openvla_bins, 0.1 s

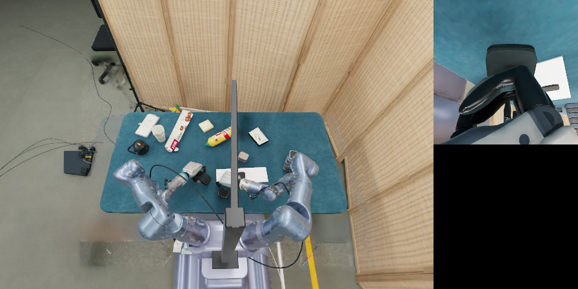R 53 248 1253, -19 80 57, -88 -39 25, 70, tips -26 87 121, -39 145 132, -35 80 77, -48 80 63, -63 77 56. L -87 187 1279, 53 65 54, 46 -76 46, 46, tips 13 96 110, 33 138 133, 34 76 83, 44 79 65, 61 78 58. Camera 1266, -1 -53 -85

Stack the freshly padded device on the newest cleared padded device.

126 129 128 128 128 128 187 128 128 128 128 128 128 128 128 128 128 128 128 128 128 128 126 127 128 128 128 128 73 128 128 128 128 128 128 128 128 128 128 128 128 128 128 128
